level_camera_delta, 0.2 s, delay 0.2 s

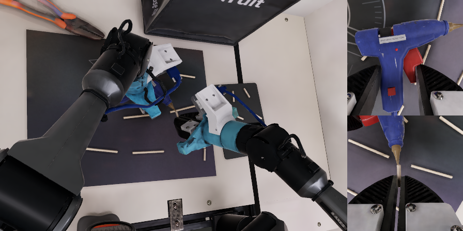R 335 651 146, -23 92 33, 82 0 58, 3. L 221 662 203, 37 93 2, 51 -18 -84, 45. Camera 720, 42 88 21, 90 -43 0

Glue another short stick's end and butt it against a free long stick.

R530502498494508497497 L500500500500500500455
